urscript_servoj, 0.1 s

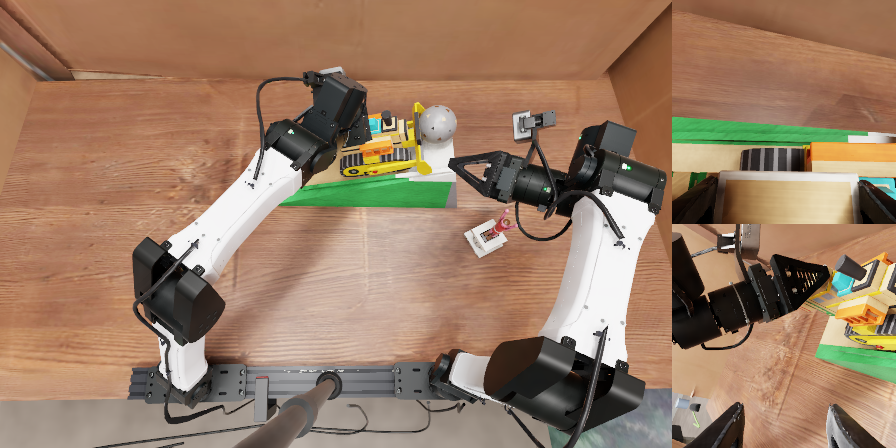R joints -25 89 88 -80 -70 -25, 329 -228 321, 47 81 -35, 35 -53 -77, 36. L joints -37 119 111 -37 -13 -37, 480 -54 224, 69 -24 -68, -2 -95 31, 63. Camera 53 -33 850, 33 0 -95, -1 -100 0
servoj([-0.4446, 1.5620, 1.5359, -1.4023, -1.2271, -0.4294]) # right
rq_move(150) # right
servoj([-0.6434, 2.0690, 1.9413, -0.6522, -0.2311, -0.6543]) # left
rq_move(71) # left

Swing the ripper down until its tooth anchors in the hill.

servoj([-0.3960, 1.6090, 1.5834, -1.2923, -1.1413, -0.5282]) # right
rq_move(192) # left
